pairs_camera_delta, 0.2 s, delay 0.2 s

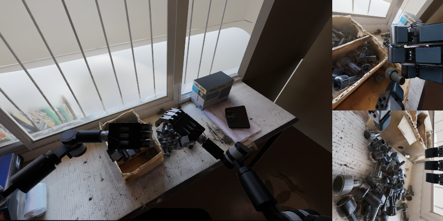R 17 147 822, -33 61 72, 20 79 -58, 114, tips -113 -41 144, -160 -172 131, -135 -193 130, -109 -213 121. L -109 165 722, 6 29 96, 78 -61 13, 0, tips -112 75 122, -96 95 110, -55 89 107, -33 107 96. Base. Camera 779, 0 -71 -70

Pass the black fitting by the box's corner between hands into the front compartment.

R: position x=-7 y=+3 z=+5 rotation rx=+0.1 ry=+0.1 rz=+0.0 thumb thumb_x=+0 thumb_y=-1 thumb_z=+0 index index_x=+0 index_y=+0 index_z=+0 middle middle_x=+0 middle_y=+0 middle_z=+0 ring ring_x=+0 ring_y=+0 ring_z=+0 | L: position x=+0 y=+0 z=+0 rotation rx=-0.1 ry=+0.0 rz=+0.0 thumb thumb_x=-1 thumb_y=+0 thumb_z=+0 index index_x=+0 index_y=+1 index_z=+1 middle middle_x=+0 middle_y=+0 middle_z=+0 ring ring_x=+0 ring_y=+0 ring_z=+0 | base forward=+0 left=+0 turn_left=+0.0
